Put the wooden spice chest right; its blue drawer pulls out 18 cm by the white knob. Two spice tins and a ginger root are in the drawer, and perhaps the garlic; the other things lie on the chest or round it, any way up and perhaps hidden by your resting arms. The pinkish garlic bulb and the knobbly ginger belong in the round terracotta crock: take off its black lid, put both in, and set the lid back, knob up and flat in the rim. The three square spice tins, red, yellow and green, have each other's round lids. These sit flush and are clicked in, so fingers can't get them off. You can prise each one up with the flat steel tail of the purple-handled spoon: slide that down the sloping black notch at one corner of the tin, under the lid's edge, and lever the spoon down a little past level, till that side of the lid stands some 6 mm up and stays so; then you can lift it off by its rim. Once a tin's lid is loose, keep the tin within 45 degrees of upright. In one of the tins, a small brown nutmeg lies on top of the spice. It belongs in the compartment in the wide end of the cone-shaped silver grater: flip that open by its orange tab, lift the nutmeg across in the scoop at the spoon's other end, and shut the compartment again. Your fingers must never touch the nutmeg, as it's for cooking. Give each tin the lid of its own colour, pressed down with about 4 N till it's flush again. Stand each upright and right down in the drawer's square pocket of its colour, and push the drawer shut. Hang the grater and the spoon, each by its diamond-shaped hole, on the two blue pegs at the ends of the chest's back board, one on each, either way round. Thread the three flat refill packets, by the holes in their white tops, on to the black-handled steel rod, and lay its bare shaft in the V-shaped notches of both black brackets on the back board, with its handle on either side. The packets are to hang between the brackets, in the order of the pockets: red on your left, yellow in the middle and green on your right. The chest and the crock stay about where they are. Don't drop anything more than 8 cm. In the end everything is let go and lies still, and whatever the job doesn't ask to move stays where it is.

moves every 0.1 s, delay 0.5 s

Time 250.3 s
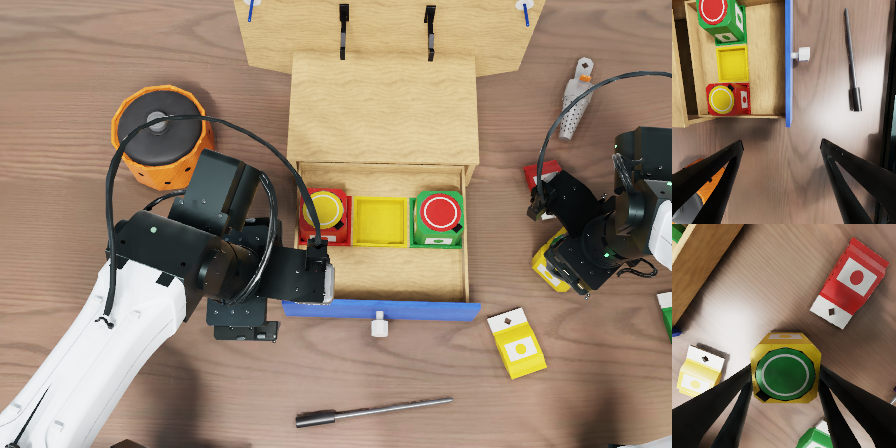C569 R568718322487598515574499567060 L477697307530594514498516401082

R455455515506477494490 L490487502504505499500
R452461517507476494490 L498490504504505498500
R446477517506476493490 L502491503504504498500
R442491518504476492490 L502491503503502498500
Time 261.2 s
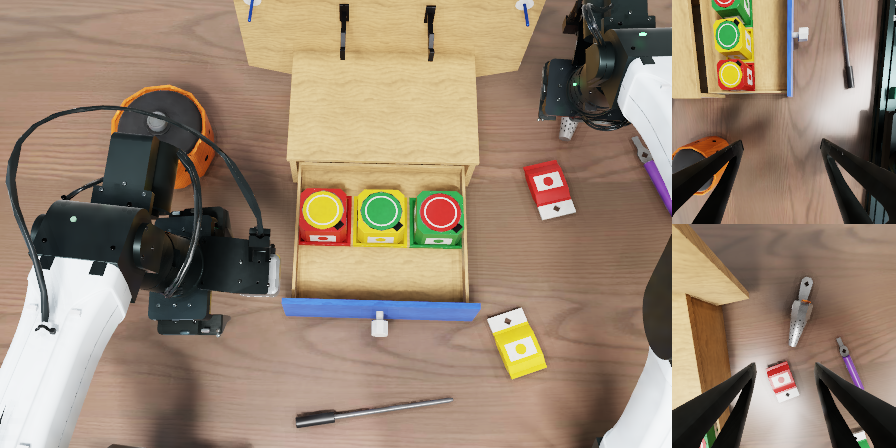C569 R571701369509594534599496484059 L464689307531594514498516401082

R504521503
R504512501
R504511498
R504511498
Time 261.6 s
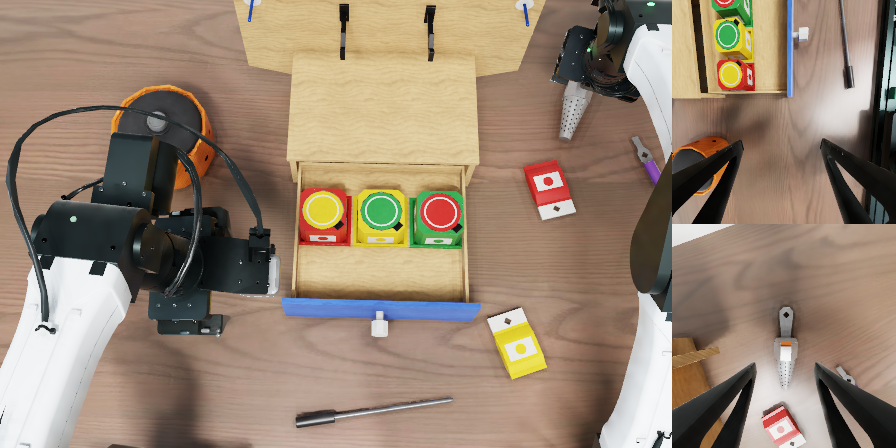C569 R580712384513593533595499467059 L464689307531594514498516401082

R504511498
R504511498
R504511497
R503509497
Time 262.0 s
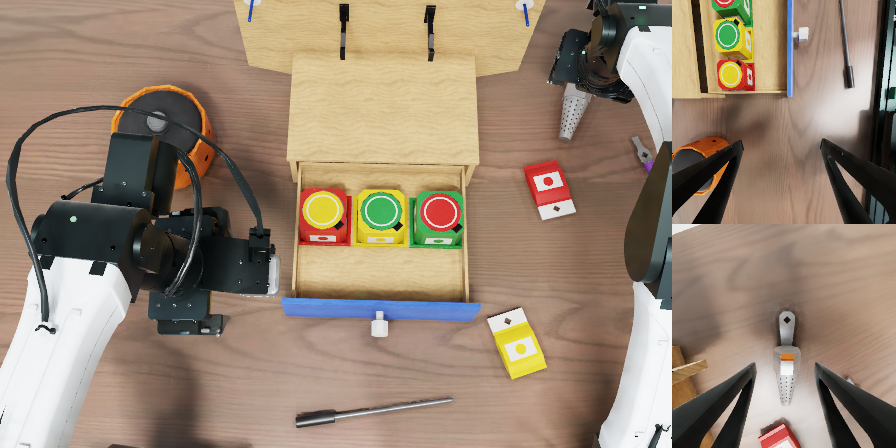C569 R580715385513593534595499467059 L464689307531594514498516401082

R503507496
R502506496
R501504497
R500502498
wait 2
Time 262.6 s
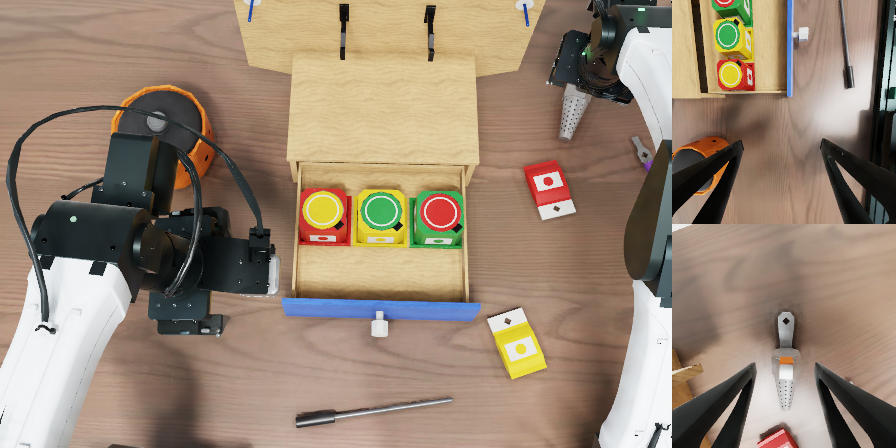C569 R581716386513593534594499467059 L464689307531594514498516401082

hold
hold
R499504499
R500509499
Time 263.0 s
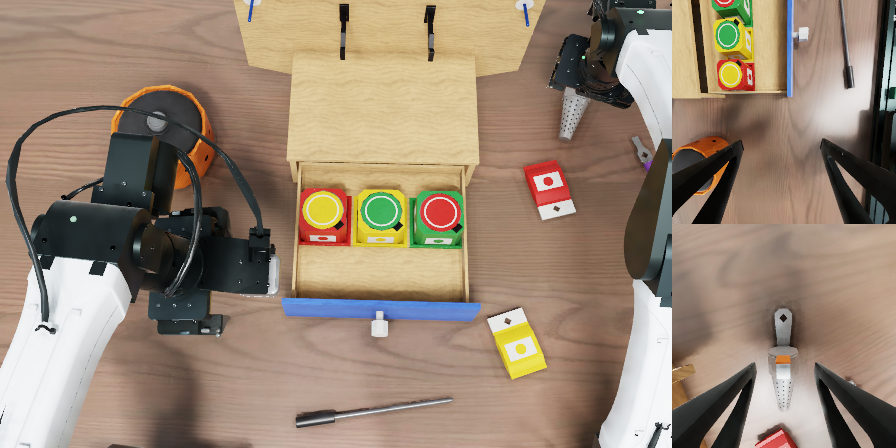C569 R581717385513594533594498466059 L464689307531594514498516401082

R499510497
R499509498
R499509499
R499509500
R499510502
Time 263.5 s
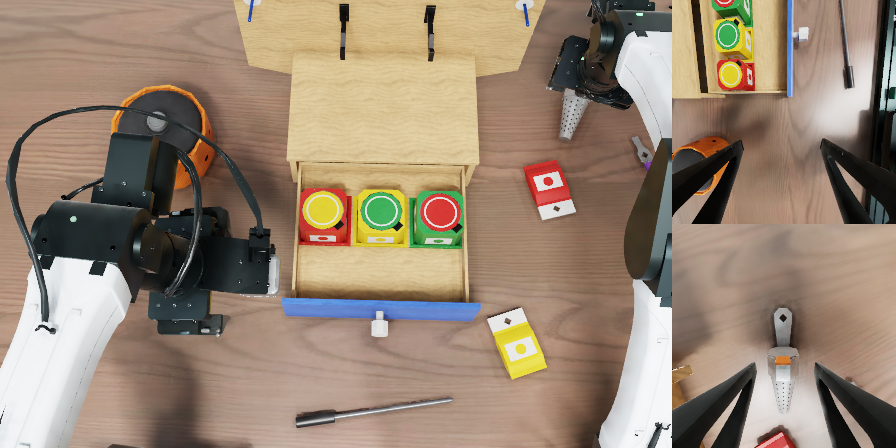C569 R581719385513593533594498466059 L464689307531594514498516401082

R499510503500499501500
R499507503
R499503502
hold
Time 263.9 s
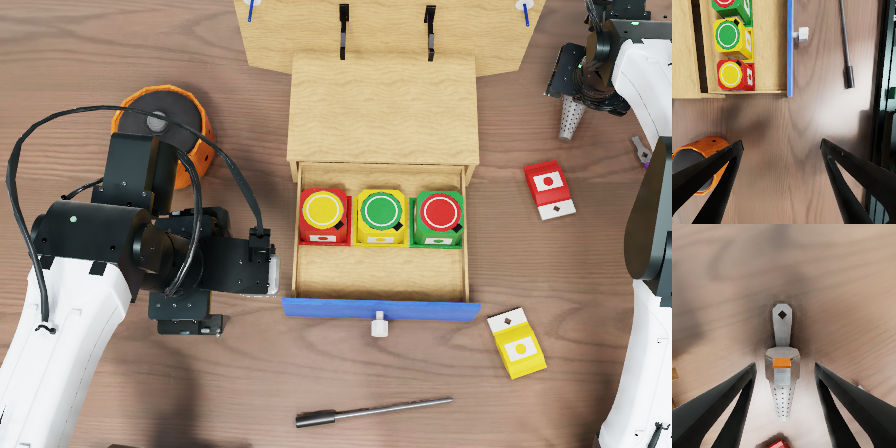C569 R581721385514593533594499466059 L464689307531594514498516401082

hold
hold
hold
hold
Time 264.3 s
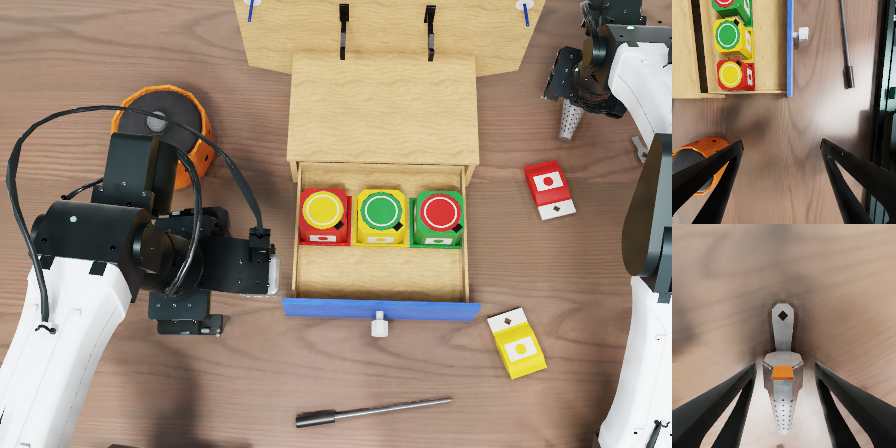C569 R581724385514593533594499466059 L464689307531594514498516401082

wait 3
R499500500500500500460
R499499500500500500460
R499499500500500500463
R499500500500500500465
R499500500500500500465
R499499500500500500465
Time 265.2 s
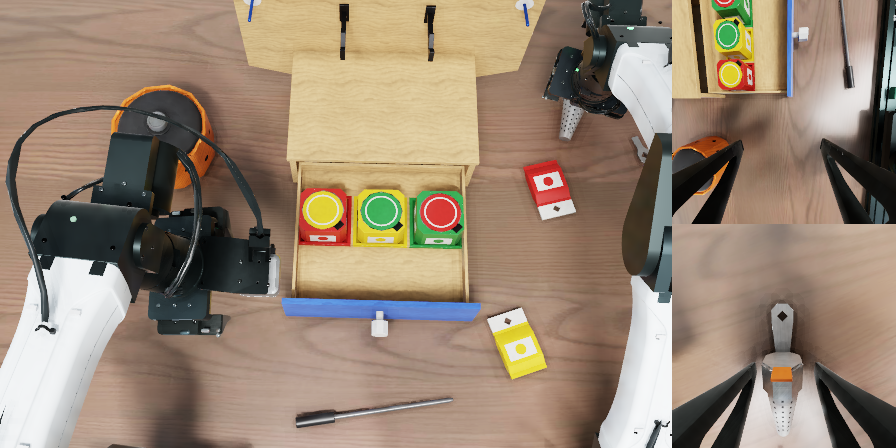C569 R581724385513593533594499466038 L464689307531594514498516401082

hold
hold
hold
hold
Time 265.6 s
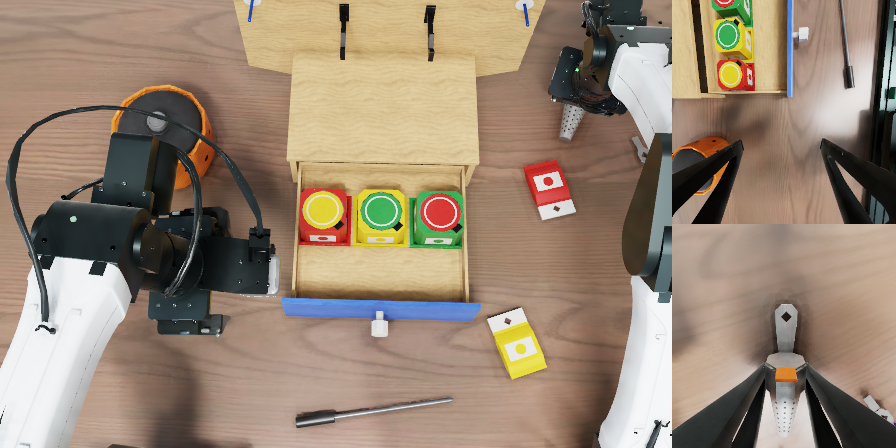C569 R581724385513593533594499466036 L464689307531594514498516401082

R499489504502500500490
R499478508505499500490
R493468508505499500490 L489498500499495499500
R488459508505498500490 L478495501499489498500
R488447508505498500490 L462493502497480496500
R487435511508498499490 L453491503496475494500
R480420508511499499490 L446487504497470492500
R474409502511499500490 L444484505498469491500
R468410495511499500490 L443484506499468490500
R465417491510499500490 L442485506499468490500
R463433488510497500490 L444486506499469490500
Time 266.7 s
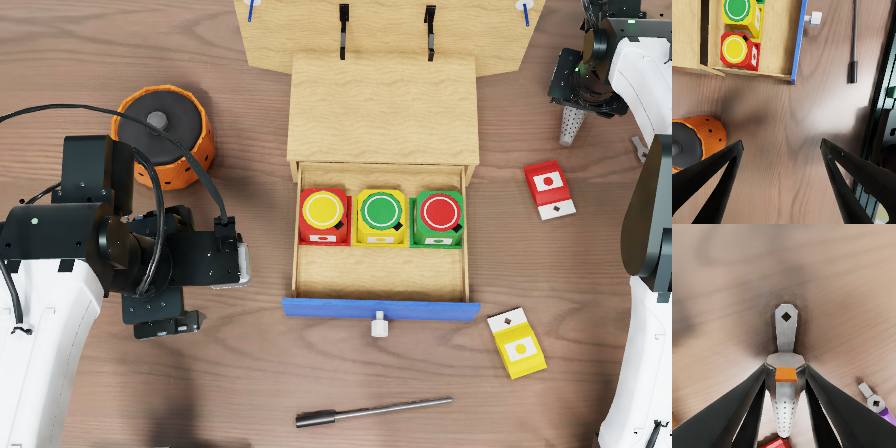C569 R580721383513595528594497467036 L451688307528594517521511403082

R461445489510496499490 L446486506499470491500
R462458486509494499490 L458486506501475493500
R463469482507493500490 L468486505502480495500
R462477479506491500490 L486490504502488495500
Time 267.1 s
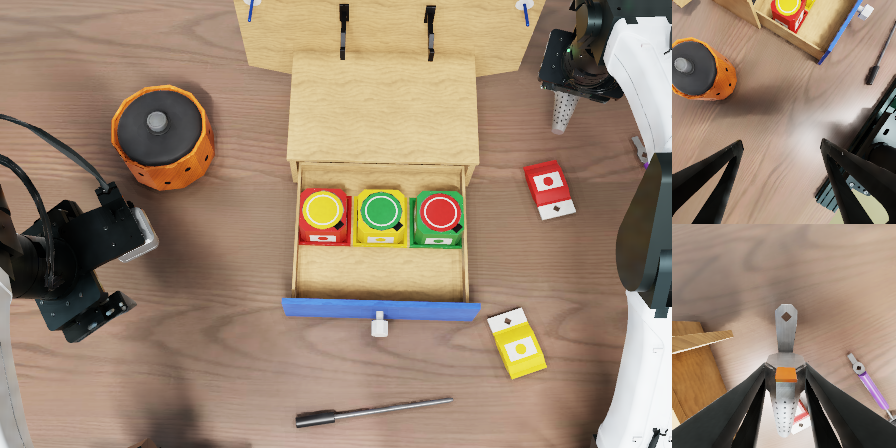C569 R570704378510595528596498471036 L429683307525593525558506419082

R460478478506489500490 L495496504502494495500
R450477473506483500490 L502500504501497495500
R442475470507479500490 L502501504501498496500
R440475468506475501490 L502501504500499496500
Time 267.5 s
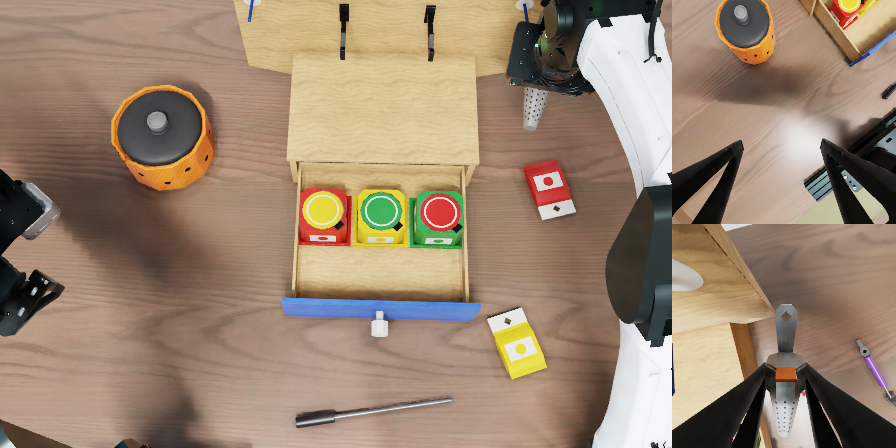C569 R556696374507594532598499479036 L411678308520592532580504440082

R442477469506474501490 L503501503500499496500
R446478471505475502490 L502500503501500497500
R447479471505475502490 L501500503
R445480472505474502490 L501500502
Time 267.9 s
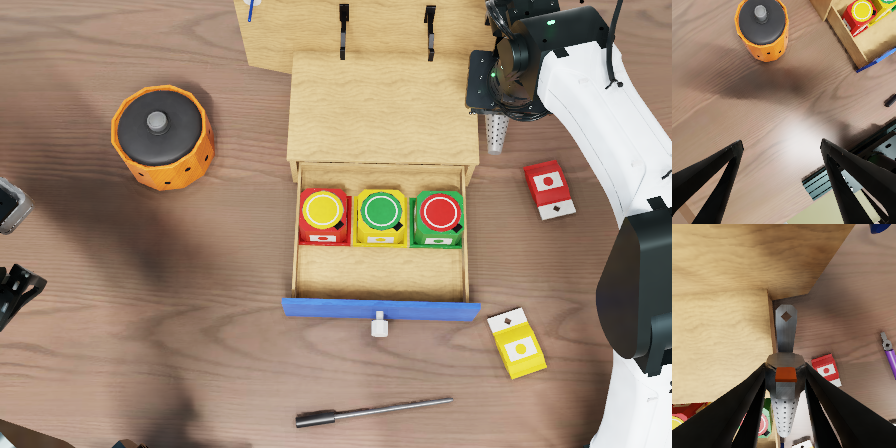C569 R540697365503594533600499495036 L410677308519592534583503444082

R443481473504474502490
R439481471504472503490
R436480468504471503490
R433480467504470504490
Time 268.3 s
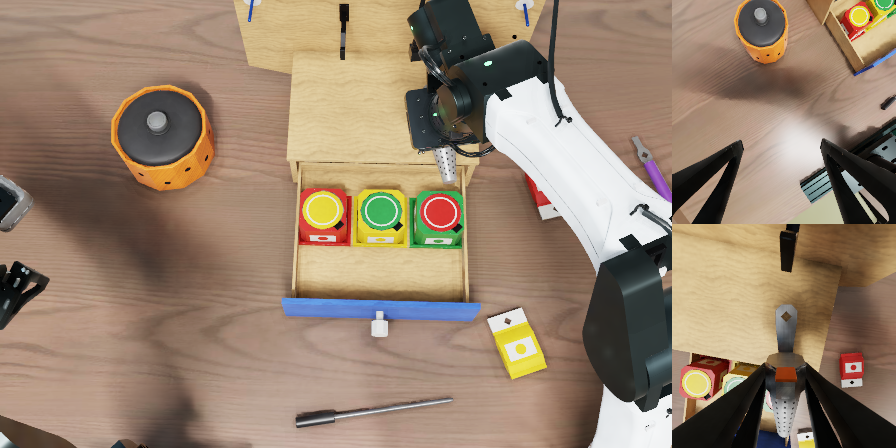C569 R522696355495594533598498522036 L410677309522591535583501444082

R431480468504469504490
R431483468503471504490
R432487467502472503490
R431486467503475503490
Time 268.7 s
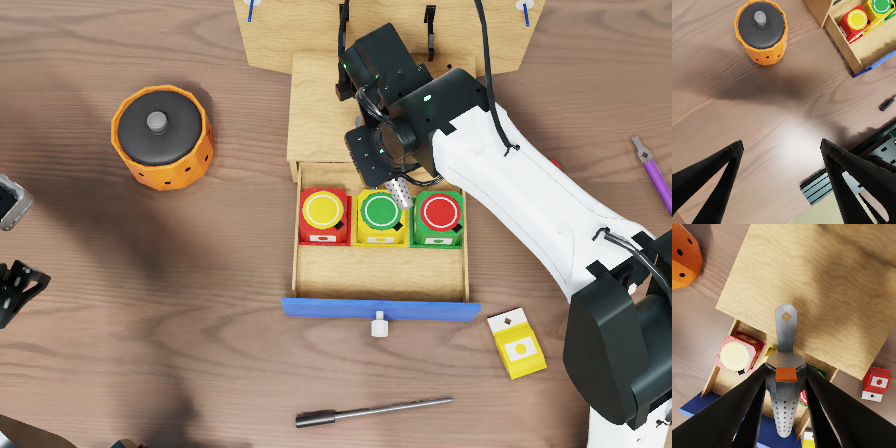C569 R503696345486594529587498549036 L411677309523591535583501444082

R429484468503478505490
R437497469502482504490
R446512470501486502490
R457531476501492501490
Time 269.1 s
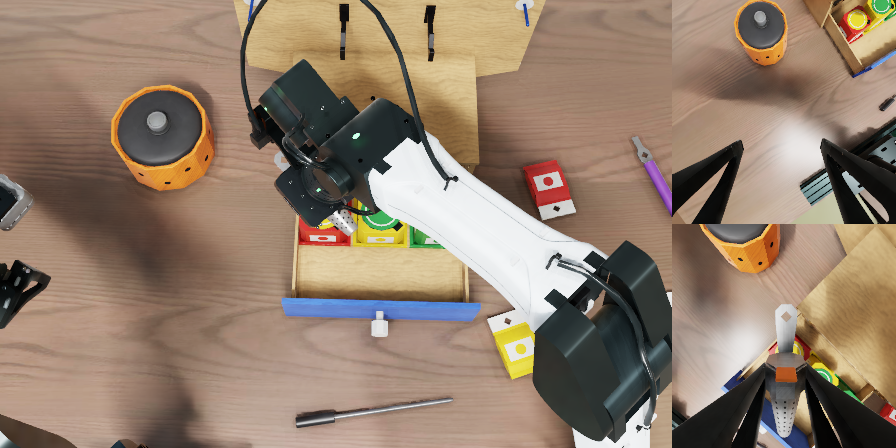C569 R481695333476594524568499573036 L411677309523591535583501444082

R461541482501496502490
R472543490
R483548494500502500490
R493542498499503499490
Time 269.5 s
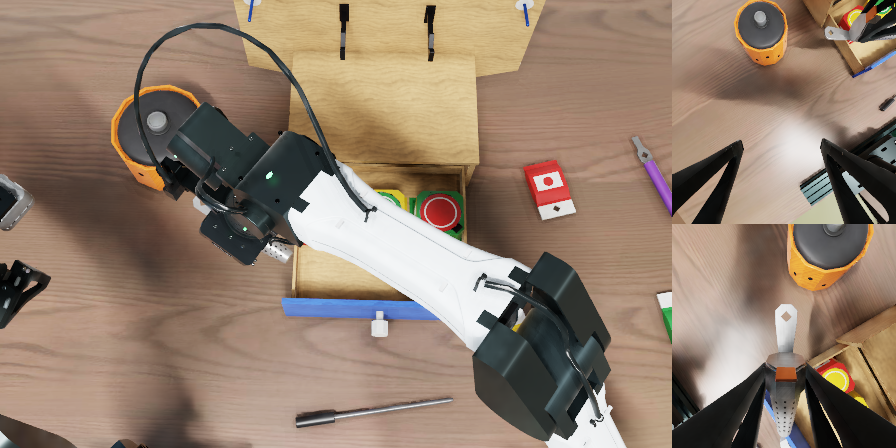C569 R462698322471594518551499586036 L411677309523591535583501444082

R498533499499503499490
R499515499
R498503500
R498497500
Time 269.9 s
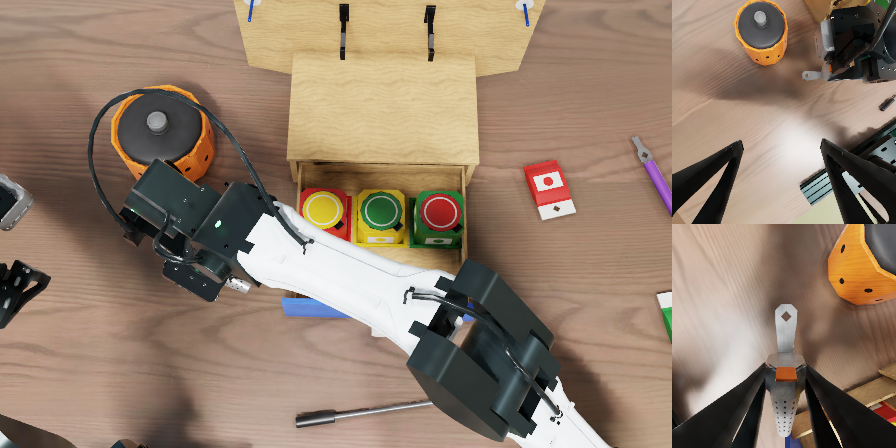C569 R450713318467593518546499589036 L411677309523591535583501444082

R498497500
R498497500
R498497500
R499497499
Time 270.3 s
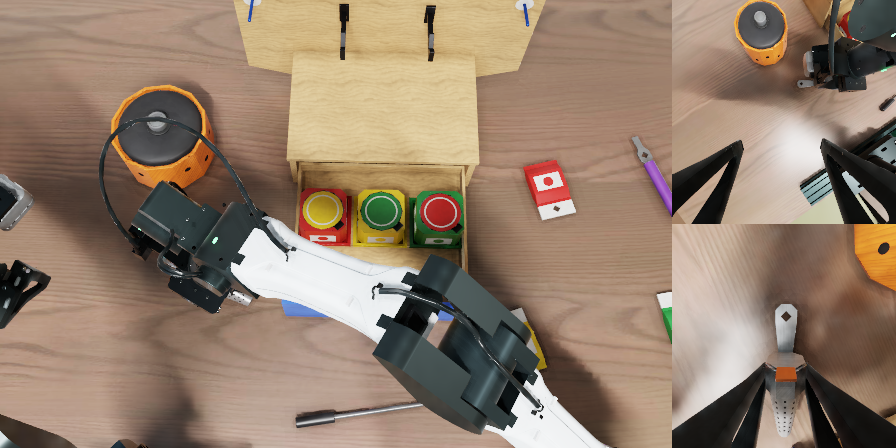C569 R450722318469594516547500588036 L411677309523591535583501444082

R499497499
R499497499
R499496500
R499495501
R499496501
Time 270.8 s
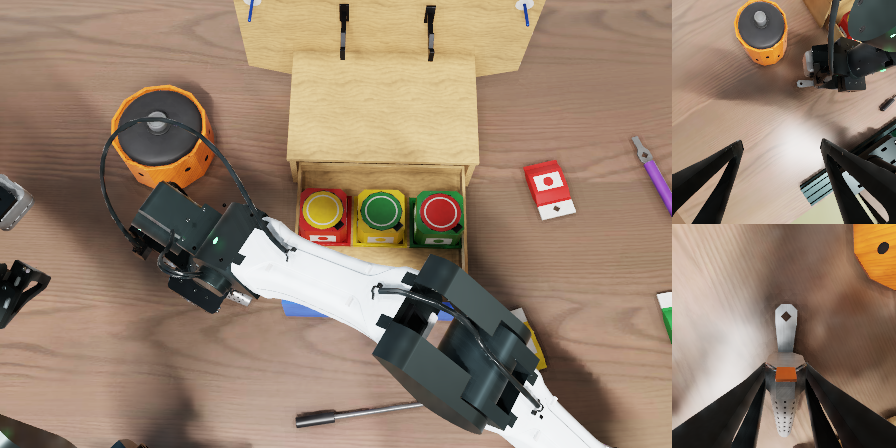C569 R450722318469594517548500588036 L411677309523591535583501444082

R499496501
R499498501
R499500501
R499503501
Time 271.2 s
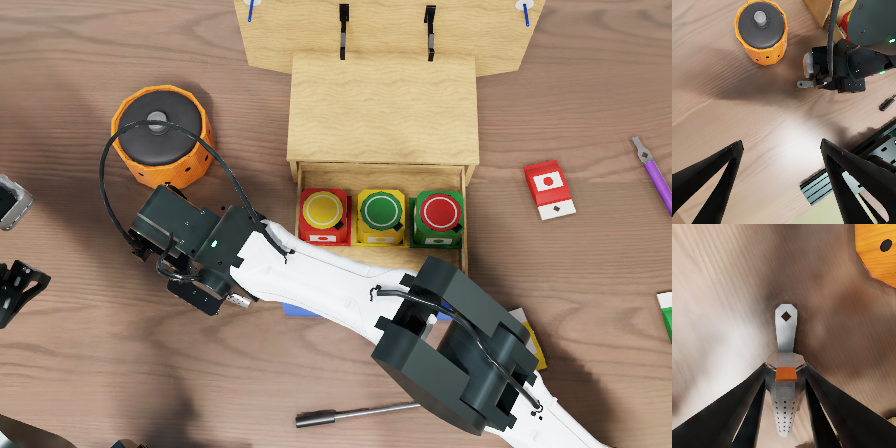C569 R450722318469594517548500588036 L411677309523591535583501444082

R500506500
R501506500
R501505499
R501504499
R501504499
R501504499
R501504499
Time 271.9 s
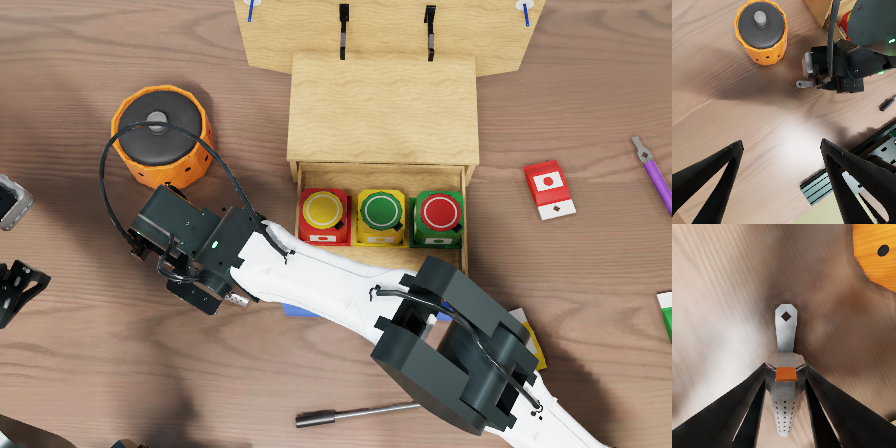C569 R449723318468593518548500588036 L411677309523591535583501444082

R501503500
R501503500
R501503500
R501503500
R501503500
R500502500
R500502500
R500502500
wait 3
R500501500500500500523
R500500500501500500523
R500500500501500500520
hold
hold
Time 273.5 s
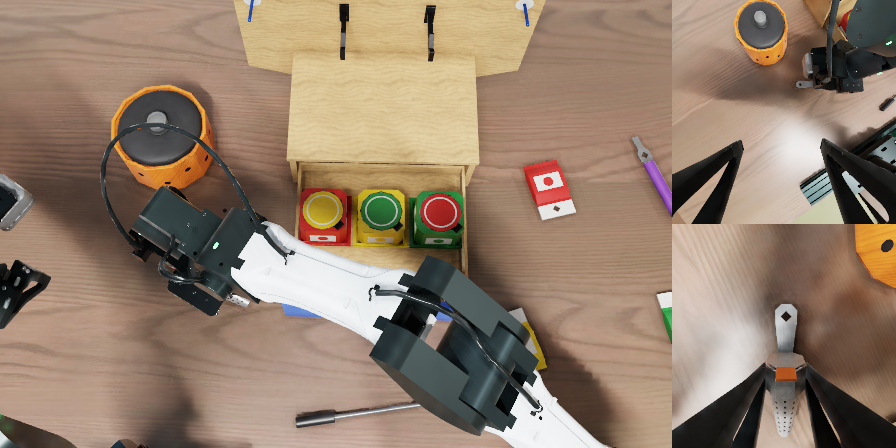C569 R449723318469593518548500588036 L411677309523591535583501444082

hold
hold
hold
hold
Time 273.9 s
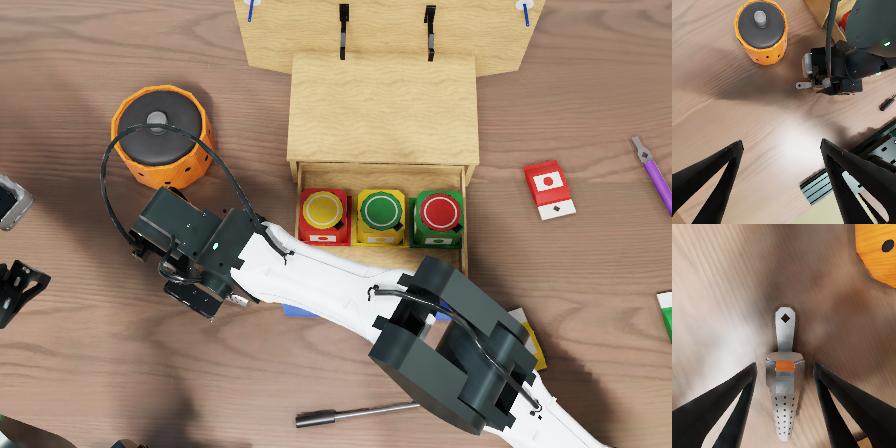C569 R449724318468593518548499587058 L411677309523591535583501444082

hold
hold
hold
hold
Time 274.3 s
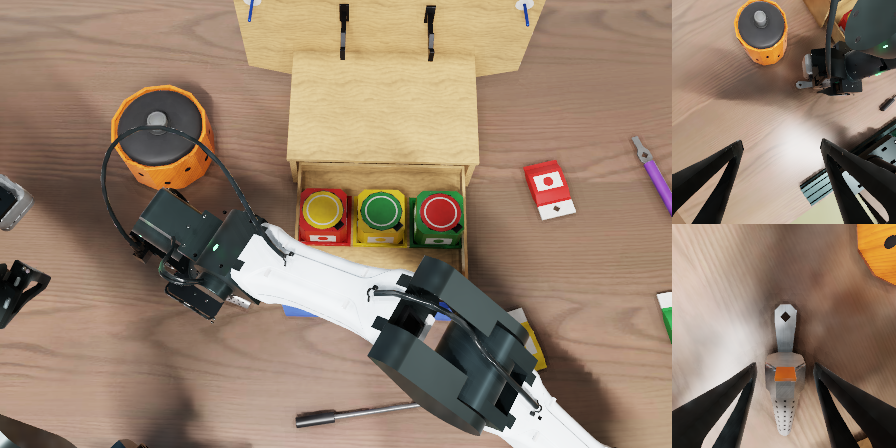C569 R450724318469593518548499587058 L411677309523591535583501444082

R500498500
R500498500
R499498501
R499498501
R499497501
R499497500
R496487503501500502500
R492476505502500504500
R493467504502500504500
R492457504502500505500
R498454507502501504500 L503501499500501501500
R503451511502502504500 L507502499500502501500
R511442515503505505500 L511505499496496502500
R517435517504507507500 L516509499493491502500
R532436520504509508500 L521518500486481502490
R548445518504510506500 L524525499479472502490
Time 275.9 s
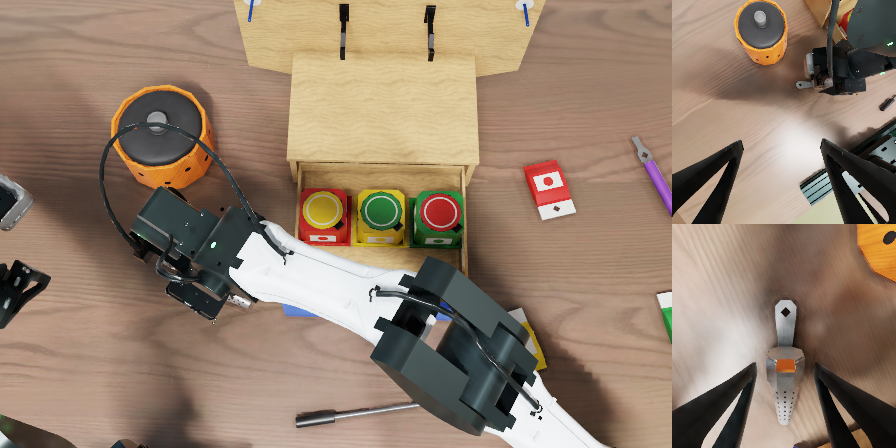C569 R451721317472594517548499588058 L410677309522591535583501444082

R562465515502511503500 L526529498477464504495
R566480513501511502500 L523528497477459507500
R568486513501511502500 L521527496481456510485
R569486512501510502500 L520526497485454512485
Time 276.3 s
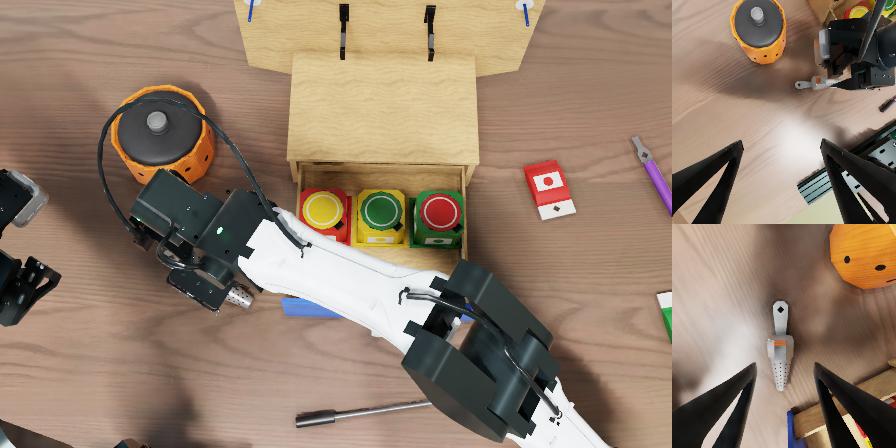C569 R455706319469593520551499586058 L415679310519593531585500447077

R568484510501509502500 L520528496490453515486
R568484508501509501500 L519528497494452518492
R567484507501508502500 L518528497500452520500
R566486506501507502500 L517527498505453522500
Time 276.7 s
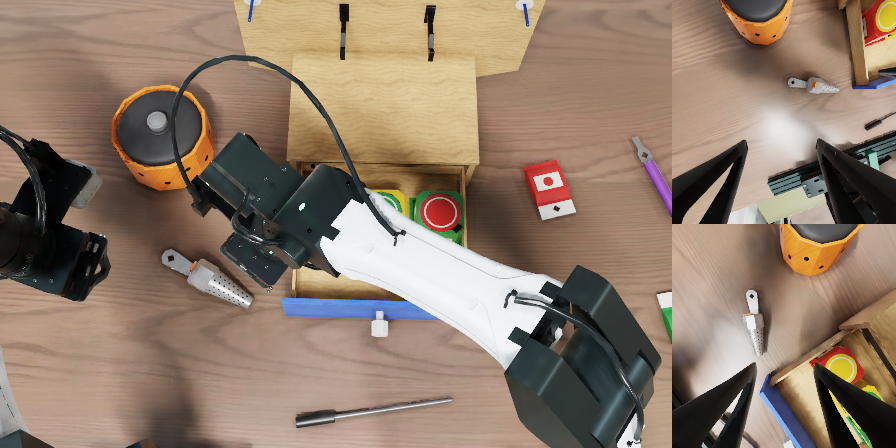C569 R477699323471592524562499579058 L426686311507599514596497474065

R565487506500507502500 L516525498511454521483
R564488505500506502500 L514524500516456520483
R560489504500505502500 L513523500523458518492
R556490502500504502500 L513522501527460516500
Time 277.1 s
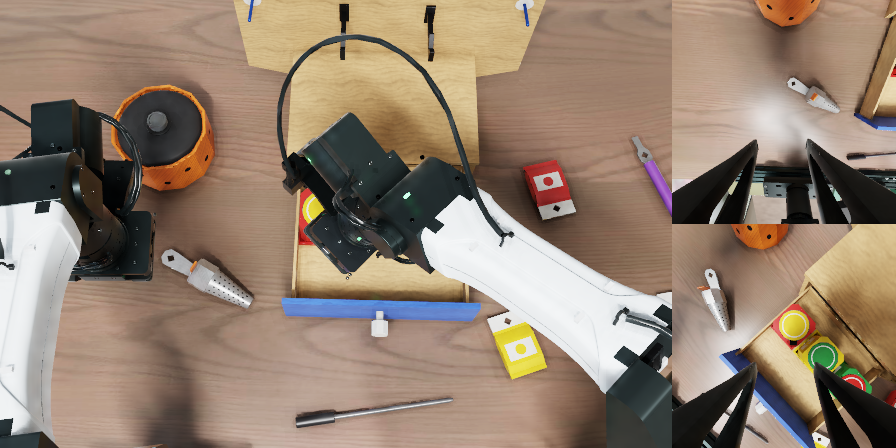C569 R501695326475592530572497570058 L436694312489599506599511511051

R542493501499502502500 L512520500531463515500
R529496500 L511518501534464514500
R513499498498498502500 L504515503532468513500
R505499496498497503500 L498513507530470512500
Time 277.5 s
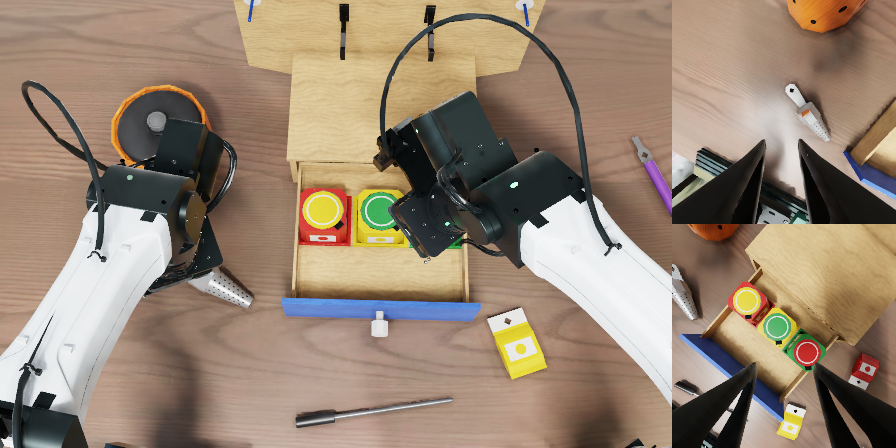C569 R521691329478591534579497562058 L445700313471595510587522543034

R500499495498498503500 L487511510523478509500
R501499495499498503500 L482511512516485506500
R501499495 L482506506509492505500
R501499496 L484504500503495506500
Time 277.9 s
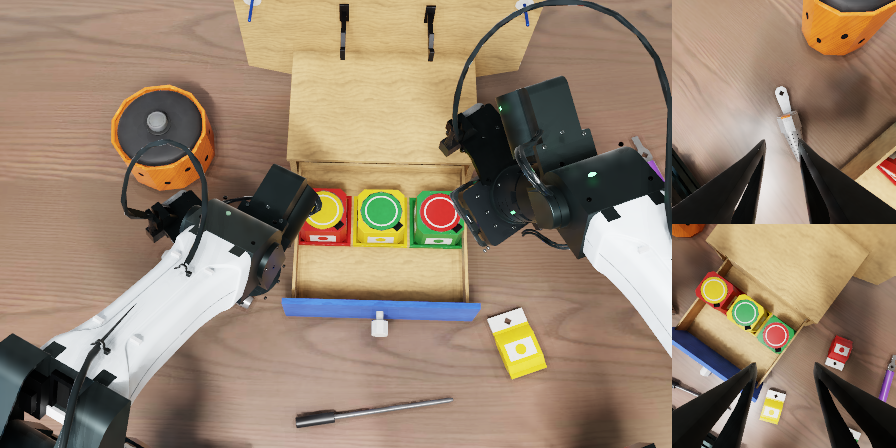C569 R536689331480591535582496557058 L455709314453585525564513575034

R500498497 L486502497501497506500
R499499498 L488502497501498505500
L489502497501498505500
L489502497501498504500
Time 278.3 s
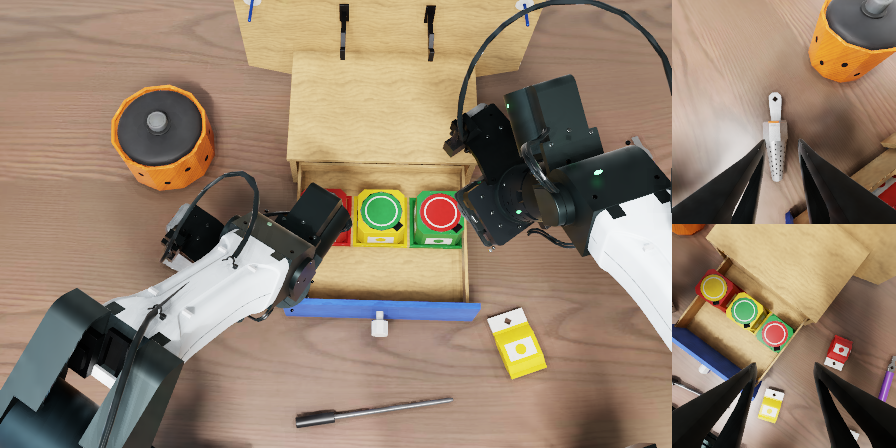C569 R536690331479592534581497558058 L455712318446578532550499586034

L491501498501498504500
L494501499
L497500499
hold
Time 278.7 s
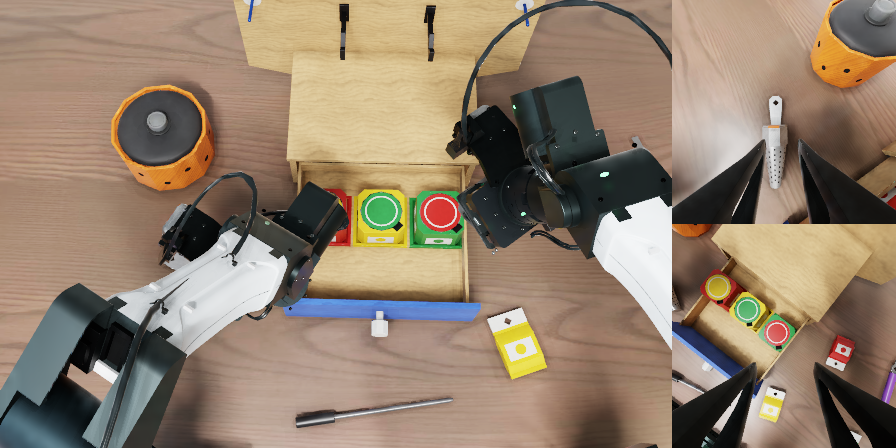C569 R536689330476591534581499559058 L453713318445577532549499587034

hold
hold
hold
L498504501499501499500
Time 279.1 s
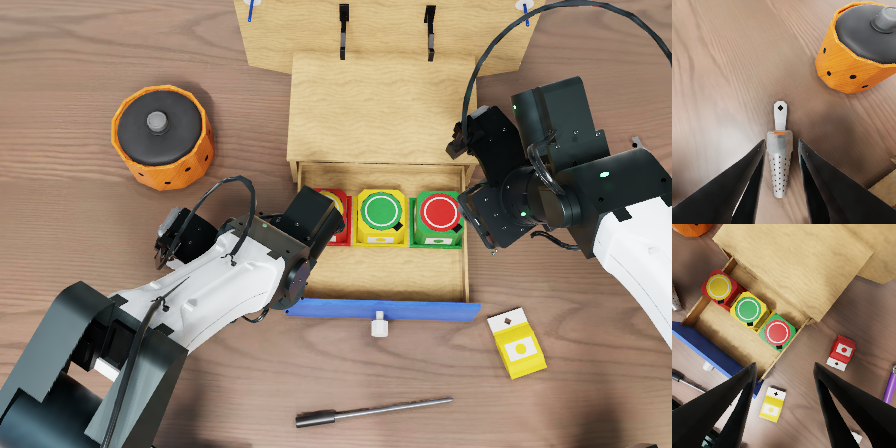C569 R536689330476591534581499559058 L451713317442575532548500588034

L496507501
L495508500
L497506499497502500500
L498506500497502500500
L497507502498502500500
